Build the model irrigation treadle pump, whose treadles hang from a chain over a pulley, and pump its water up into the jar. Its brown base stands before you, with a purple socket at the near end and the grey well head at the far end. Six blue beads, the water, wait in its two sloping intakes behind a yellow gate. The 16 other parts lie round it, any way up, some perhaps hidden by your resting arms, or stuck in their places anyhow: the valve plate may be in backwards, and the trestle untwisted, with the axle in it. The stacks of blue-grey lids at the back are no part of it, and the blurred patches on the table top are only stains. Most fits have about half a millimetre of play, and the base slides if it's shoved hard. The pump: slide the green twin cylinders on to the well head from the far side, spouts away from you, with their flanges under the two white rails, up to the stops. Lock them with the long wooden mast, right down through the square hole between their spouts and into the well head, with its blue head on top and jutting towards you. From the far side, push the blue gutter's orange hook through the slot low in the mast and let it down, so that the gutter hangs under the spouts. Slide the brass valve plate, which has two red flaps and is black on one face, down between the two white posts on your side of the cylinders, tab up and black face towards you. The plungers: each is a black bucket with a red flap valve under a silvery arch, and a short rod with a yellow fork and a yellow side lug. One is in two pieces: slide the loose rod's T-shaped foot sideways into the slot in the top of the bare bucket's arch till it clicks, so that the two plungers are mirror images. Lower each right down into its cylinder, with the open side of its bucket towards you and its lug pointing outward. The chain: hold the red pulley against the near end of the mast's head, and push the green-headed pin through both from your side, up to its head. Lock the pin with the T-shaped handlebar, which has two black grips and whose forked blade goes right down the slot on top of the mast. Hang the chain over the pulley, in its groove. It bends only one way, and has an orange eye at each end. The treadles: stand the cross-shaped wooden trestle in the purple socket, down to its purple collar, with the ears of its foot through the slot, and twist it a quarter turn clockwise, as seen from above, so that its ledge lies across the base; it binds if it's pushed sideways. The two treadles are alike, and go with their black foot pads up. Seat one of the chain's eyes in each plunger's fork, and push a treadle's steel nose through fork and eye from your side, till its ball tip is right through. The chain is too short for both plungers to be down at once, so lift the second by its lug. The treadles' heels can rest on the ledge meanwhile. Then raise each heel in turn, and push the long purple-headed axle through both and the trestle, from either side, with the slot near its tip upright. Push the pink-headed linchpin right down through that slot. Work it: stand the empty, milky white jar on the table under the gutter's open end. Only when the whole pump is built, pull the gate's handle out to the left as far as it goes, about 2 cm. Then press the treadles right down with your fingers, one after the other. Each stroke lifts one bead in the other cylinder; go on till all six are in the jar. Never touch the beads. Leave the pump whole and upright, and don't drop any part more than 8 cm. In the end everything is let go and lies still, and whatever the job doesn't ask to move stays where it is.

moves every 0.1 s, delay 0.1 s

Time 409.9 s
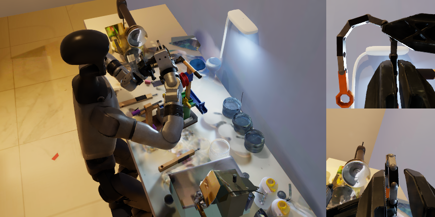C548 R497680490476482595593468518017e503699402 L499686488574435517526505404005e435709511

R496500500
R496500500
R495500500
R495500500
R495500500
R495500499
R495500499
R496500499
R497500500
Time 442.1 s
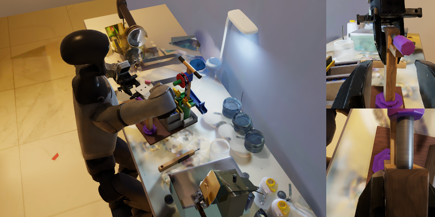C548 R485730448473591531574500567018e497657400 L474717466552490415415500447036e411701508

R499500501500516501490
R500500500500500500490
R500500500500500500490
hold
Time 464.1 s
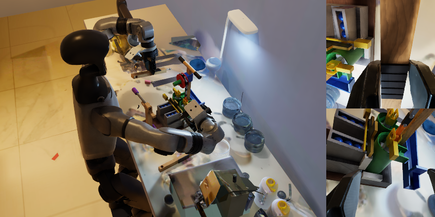C548 R526716443473544586578457546059e501683386 L487711487509597478445524580022e443675513

L509497461497498501490
L506501475497497502490
L508498474498497500490
L510497468498497499490
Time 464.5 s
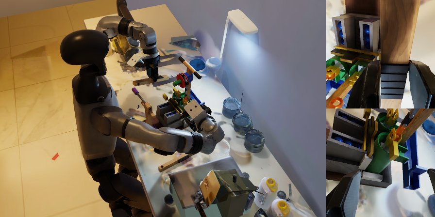C548 R526716443473544586578457546059e501683386 L490711476508596475443525579022e448672511

L511497463497498498490
L512499464497497498490
L513499462497497498490
L513499465498498498490
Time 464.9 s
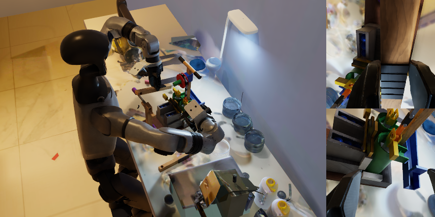C548 R526716443473544586578457546059e501683386 L492712463508596472442527577022e455670508

L512499469498497498490
L512499473498497498490
L511498476499497498490
L510496484499498498490
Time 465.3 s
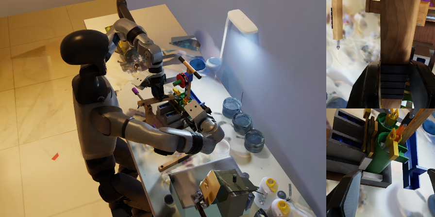C548 R526716443473544586578457546059e501683386 L494714451507595470441528576022e463669503

L511498489499498497490
L510500490499498497490
L510502491
L509499495500499497490
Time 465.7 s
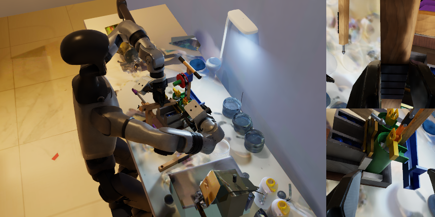C548 R526716443473544586578457546059e501683386 L496715447507595470440528575022e466669500

L509499499500499497490
L508500500500499497490
L508501500500499497490
L508501500500500497490
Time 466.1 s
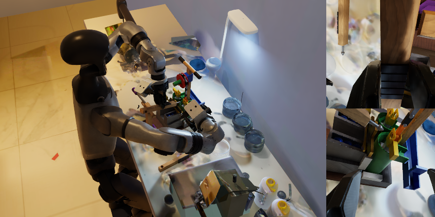C548 R526716443473544586578457546059e501683386 L496717446506595469439528574022e467670499

L508501501500500496490
L508501501500500496490
L507499500500500496490
L506497500501500497490
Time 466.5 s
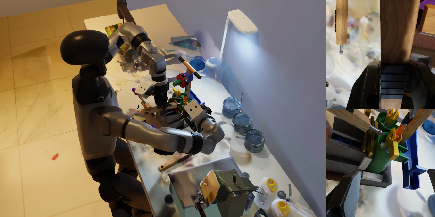C548 R526716443473544586578457546059e501683386 L497719447507595469439529574022e468671499

L505495499501500497490
L505495499501500497490
L506495499500500497490
L505495499500500497490
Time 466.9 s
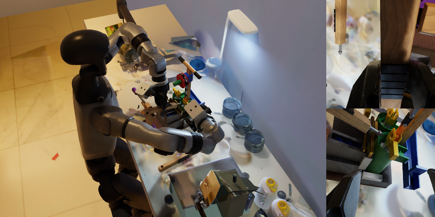C548 R526716443473544586578457546059e501683386 L497720447507595469439528574022e468671499

L505495499500500497490
L506494499500500497490
L506494499500500497490
L506495499501500496490
L506496500501500495490
L505497500501500494490
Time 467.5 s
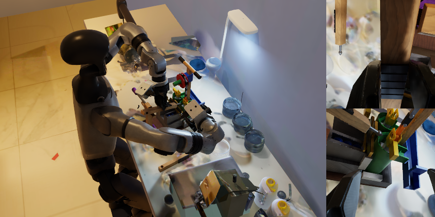C548 R526716443473544586578457546059e501683386 L497720447507595469439528574022e468671499

L505497500501501494490
L505497500501501494490
L505497500500501495490
L505497500500500495490
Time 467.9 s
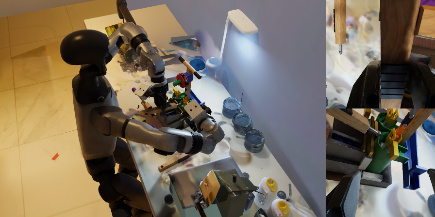C548 R526716443473544586578457546059e501683386 L497720447509595470441530575022e467671500

L506496500501500496490
L505496500501500497490
L506495500501500497490
L506495500501500497490
